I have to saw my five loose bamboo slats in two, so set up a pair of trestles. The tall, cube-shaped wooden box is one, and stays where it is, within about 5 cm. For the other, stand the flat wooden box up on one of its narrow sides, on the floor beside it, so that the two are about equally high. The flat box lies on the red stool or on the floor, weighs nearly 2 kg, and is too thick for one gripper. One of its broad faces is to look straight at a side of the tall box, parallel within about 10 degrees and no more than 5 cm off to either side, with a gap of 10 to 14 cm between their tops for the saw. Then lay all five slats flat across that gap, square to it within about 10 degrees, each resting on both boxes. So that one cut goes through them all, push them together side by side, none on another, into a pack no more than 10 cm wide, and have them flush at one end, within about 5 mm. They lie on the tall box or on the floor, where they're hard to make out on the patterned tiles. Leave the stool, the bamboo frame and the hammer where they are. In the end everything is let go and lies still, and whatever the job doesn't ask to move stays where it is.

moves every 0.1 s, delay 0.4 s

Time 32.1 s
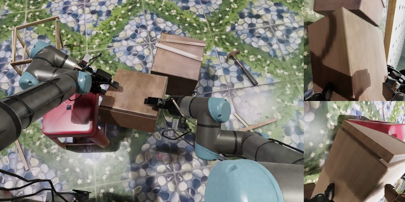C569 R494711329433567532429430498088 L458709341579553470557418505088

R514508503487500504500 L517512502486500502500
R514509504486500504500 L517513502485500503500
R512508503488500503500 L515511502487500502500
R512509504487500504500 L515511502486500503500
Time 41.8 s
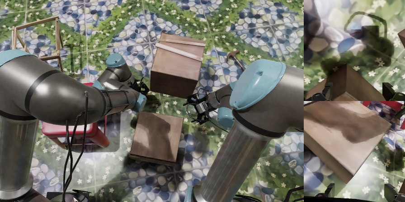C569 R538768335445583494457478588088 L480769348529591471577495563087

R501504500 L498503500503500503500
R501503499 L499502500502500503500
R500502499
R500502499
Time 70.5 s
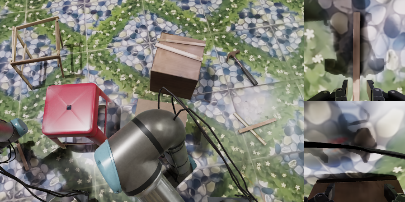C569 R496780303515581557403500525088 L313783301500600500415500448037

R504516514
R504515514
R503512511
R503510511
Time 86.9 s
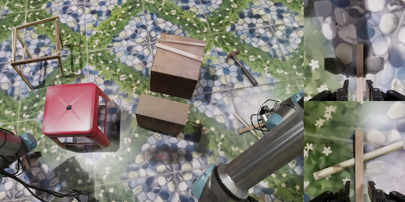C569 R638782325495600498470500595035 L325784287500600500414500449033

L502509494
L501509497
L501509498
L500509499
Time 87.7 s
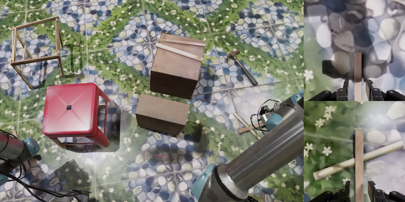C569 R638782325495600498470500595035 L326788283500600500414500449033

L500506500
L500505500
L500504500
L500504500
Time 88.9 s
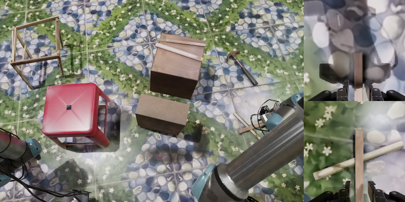C569 R638782325495600498470500595035 L326792283500600500414500449033

L500502500
L500501500500500500466
L500501500500500500466
L500501500500500500466
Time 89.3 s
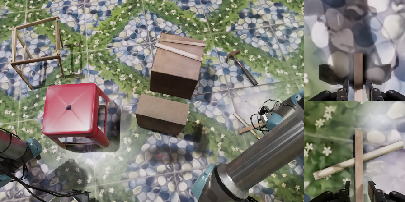C569 R638782325495600498470500595035 L326793283500600500414500449033

hold
L500500500500500500476
L500500500500500499486
L500500500500500499486
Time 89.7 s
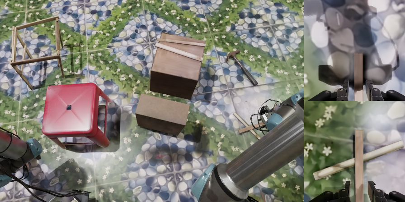C569 R638782325495600498470500595035 L326794283500600500414500449029

L500500500500500499486
hold
hold
hold
hold
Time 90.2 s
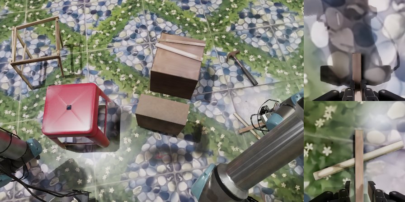C569 R638782325495600498470500595035 L326794283500600500414500449013

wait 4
L500497500
L500495500
L500491500
L500488500
L501474501
L502462502
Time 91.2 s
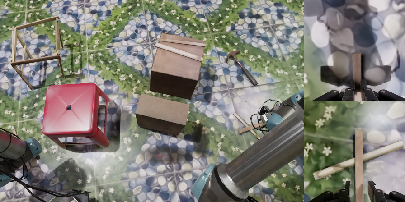C569 R638782325495600498470500595035 L326794283500600500414500449013

L509444508
L515429514
L521419520
L526413523
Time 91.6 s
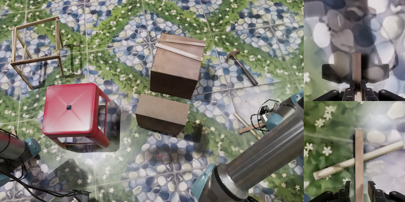C569 R638782325495600498470500595035 L326791283501600500414500449013

L521432518
L523431519
L524429520
L527422523
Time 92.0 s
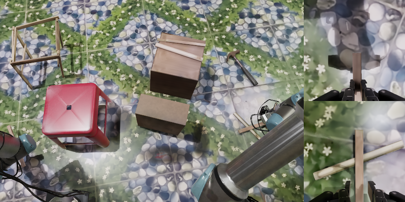C569 R638782325495600498470500595035 L329776286501600500414500449013

L529415525
L523433519
L523431520
L524429521
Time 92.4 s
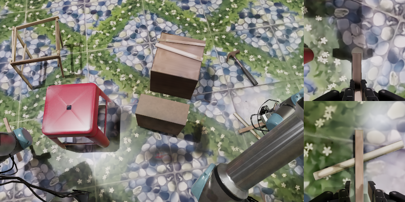C569 R638782325495600498470500595035 L334758291500600500414500449013

L523430521
L523432521
L517449515
L512466510
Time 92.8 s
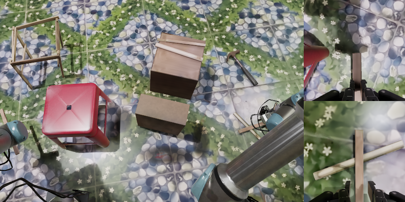C569 R638782325495600498470500595035 L340740296501600500414500449013

L507481505
L504490502
L502495501
L501497501
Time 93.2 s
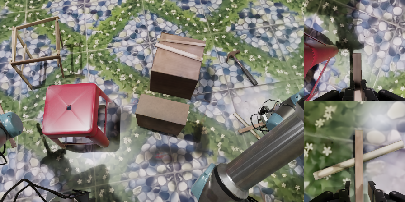C569 R638782325495600498470500595035 L345725301500600500414500449013

hold
hold
hold
L502500504500501501490
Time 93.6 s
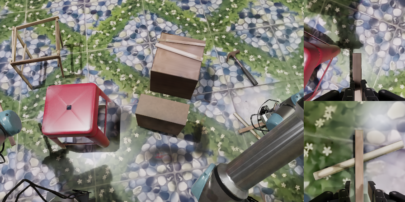C569 R638782325495600498470500595035 L347722302500600500414500449013

L510500517500503500490
L523499536500507500490
L542499558500511500490
L564499578500515500490
L589499595500519500490
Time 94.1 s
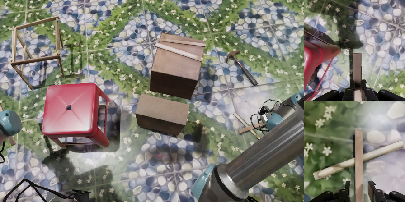C569 R638782325495600498470500595035 L347721302500600500414500450013

L576500577500516500490
L598500582499519500490
L621501583499521500490
L602501566499517500490
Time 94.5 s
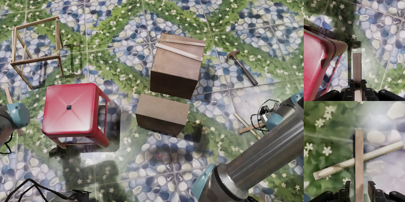C569 R638782325495600498470500595035 L356721315500600500410500457013

L628502567500520500490
L598502546500515500490
L626504546500518500490
L597504532500514500490
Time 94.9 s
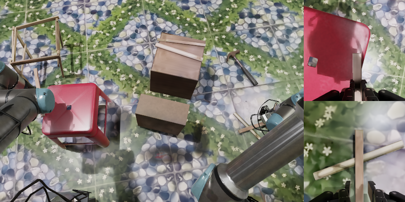C569 R638782325495600498470500595035 L379720336500600500404500471013

L628505530500517500490
L599504520500513500490
L629506516500517500490
L599505509499513501490
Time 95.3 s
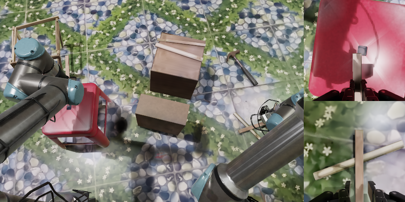C569 R638782325495600498470500595035 L406720349500600500401500486013

L625506502499516501490
L641508492499518501490
L616507491500514500490
L622508482500515500490
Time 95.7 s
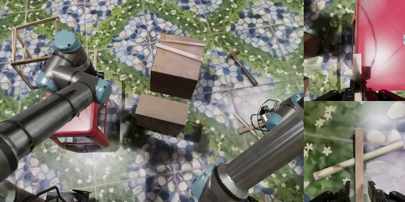C569 R638782325495600498470500595035 L433721355500600500400500498013

L615508476500514500490
L607508473500513500490
L586507476500511500490
L558505482500507500490
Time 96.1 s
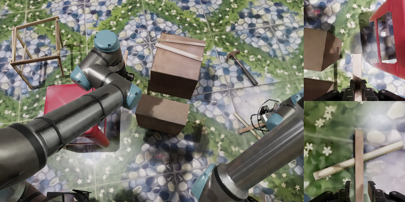C569 R638782325495600498470500595035 L463722355500600500401500512013

L534504489500504500490
L517503494
L507503497
L503502498
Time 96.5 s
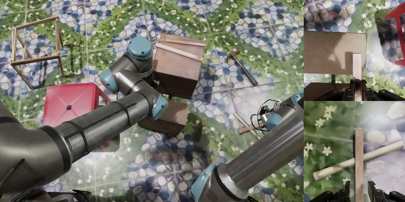C569 R638782325495600498470500595035 L489723350500600500403500522013

L501502499
hold
hold
hold
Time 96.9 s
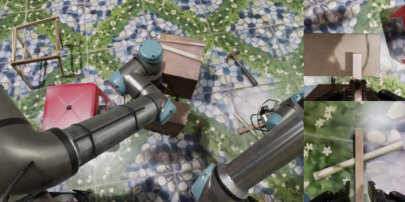C569 R638782325495600498470500595035 L495724347500600500403500525013

hold
hold
hold
L499506500
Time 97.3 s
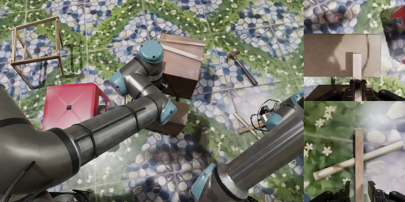C569 R638782325495600498470500595035 L495724347500600500403500525013

L499512500
L499518500
L499519500
L499519500
L500518500
L500513500500500501514
L500509500500500501509
L499505500500500500509
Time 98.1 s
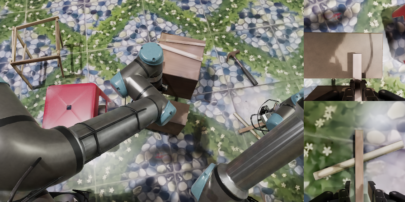C569 R638782325495600498470500595035 L495728347500600500403500525013

L500503499500500500509
L500501499500500500508
hold
hold
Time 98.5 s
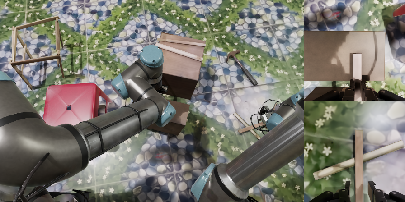C569 R638782325495600498470500595035 L495731347500600500403500525014

hold
hold
hold
hold
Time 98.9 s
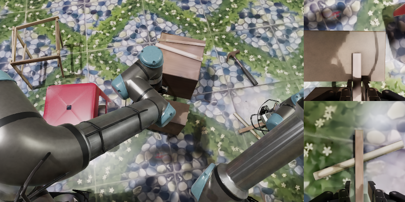C569 R638782325495600498470500595035 L495732347500600500403500525022

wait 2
L500494501
L500488501
L498475501500500500511
L497463501500500500511
L485450502500500500511
L473440502500500500511
L461434502500500500505
L452431502
L446430502
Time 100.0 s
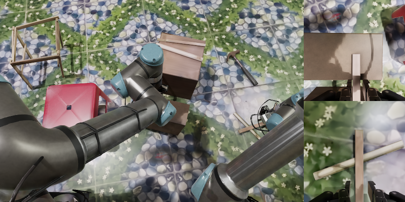C569 R638782325495600498470500595035 L495727347499600500403500525026

L443430502
L442430502
L441429502
L455446502
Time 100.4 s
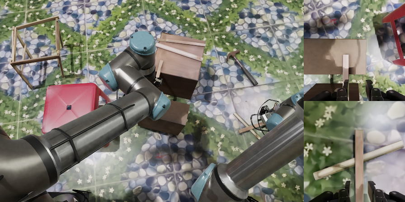C569 R638782325495600498470500595035 L486712347499600500403499525033

L455446502
L454445502
L450440502
L446435502
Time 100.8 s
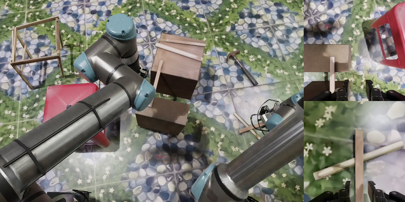C569 R638782325495600498470500595035 L473695348499600499403499525033

L449439502
L453445501
L466460501
L478474501
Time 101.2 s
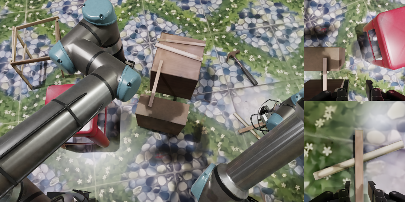C569 R638782325495600498470500595035 L462682348499600499403499525033

L488485501
L494492501
L497496501
L499498501
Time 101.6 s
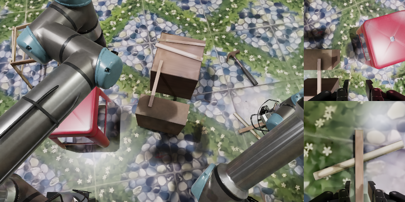C569 R638782325495600498470500595035 L451669349499600499403500525033

hold
hold
hold
hold
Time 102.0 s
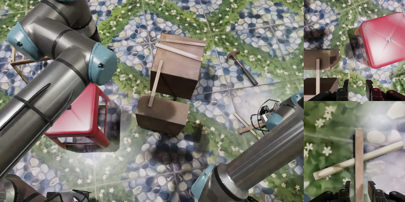C569 R638782325495600498470500595035 L448667349499600500403500525033

R499506500
R498512500
R497518501
R498517501
R498518501
R499520501
R500521501
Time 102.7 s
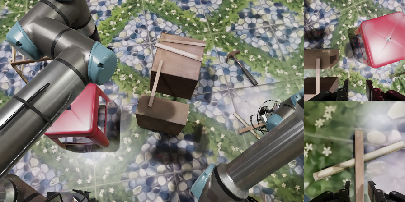C569 R638783325495600498470501595035 L448666349500600500403500525033

R500521501
R500520501
R500515501
R500510501
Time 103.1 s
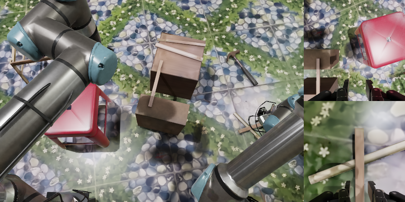C569 R637787325495600498470501595035 L449667349500600500403500525033

R500506501501499500465
R500503501501499500465
R500501501501500500465
hold
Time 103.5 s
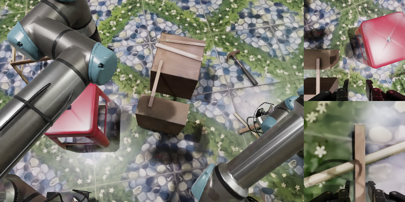C569 R637792325495600498470501595035 L449667349499600500403500525033

R500499500500500500475
R500499499500500500483
R500499499499500500483
R500499499499500500483
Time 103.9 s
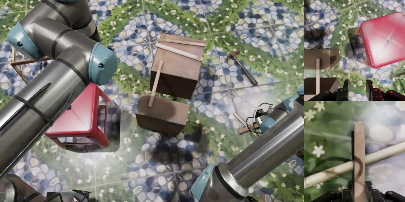C569 R637793326495600499469500595021 L448667349499600500403500525033

hold
hold
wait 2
R501493502
R501487501
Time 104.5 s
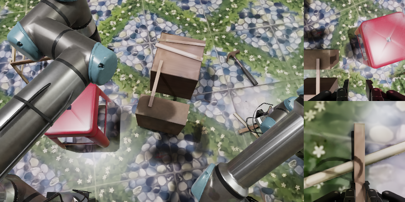C569 R637793325495600498470500595017 L448667349499600500403500525033

R499476502502500497490
R498466503502500495490
R489453511502500495490
R482443519502500496490
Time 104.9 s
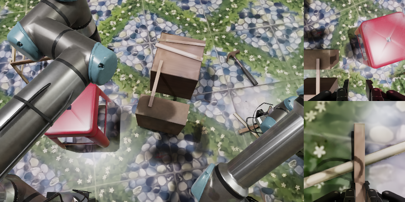C569 R637793325495600498470501595017 L448667349499600500403500525033

R473437528
R466434533
R462433537
R460432539
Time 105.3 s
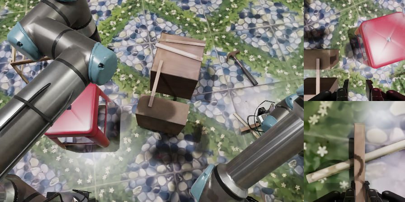C569 R637785327498600499470500595017 L448667349499600500403500525033

R460432541
R460431542
R459431542
R459431542
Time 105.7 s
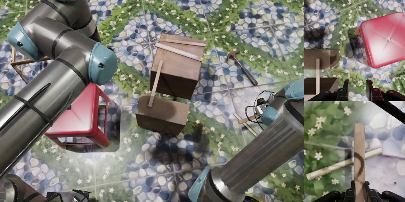C569 R630769334500600500470500595017 L448667349499600500403500525033

R459431542
R459431542
R459432542
R460432542
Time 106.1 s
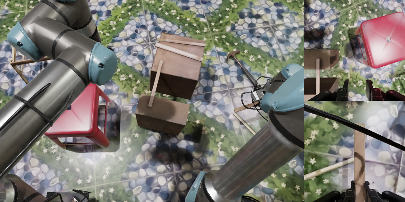C569 R620753344500600500470500595017 L448667349499600500403500525033

R464439537
R468446533
R477461523
R485475515
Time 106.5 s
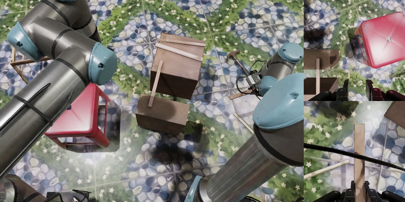C569 R610736355500600500470500595017 L448667349499600500403500525033

R492487508
R496494504
R498498502
hold
